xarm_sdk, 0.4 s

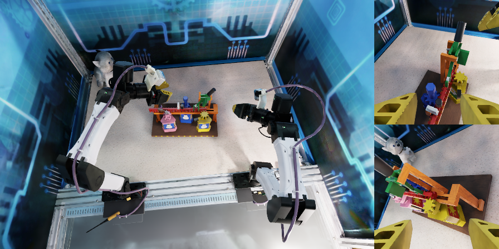R 249 -231 260, 68 60 -42, 26 -73 -63, 49. L 311 55 342, 26 -87 -41, -96 -29 -1, 37. Camera -185 9 982, 46 -2 -89, -9 -100 -2
right.set_servo_cartesian([249.5, -231.1, 260.2, -123.8, -40.6, -24.9])
right.set_gripper_position(447)
left.set_servo_cartesian([311.0, 55.5, 342.4, -178.4, -65.6, -74.9])
left.set_gripper_position(336)

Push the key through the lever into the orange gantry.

right.set_servo_cartesian([249.5, -231.1, 260.1, -123.8, -40.6, -25.0])
left.set_servo_cartesian([290.6, 87.0, 332.3, -181.4, -64.6, -66.9])
left.set_gripper_position(343)
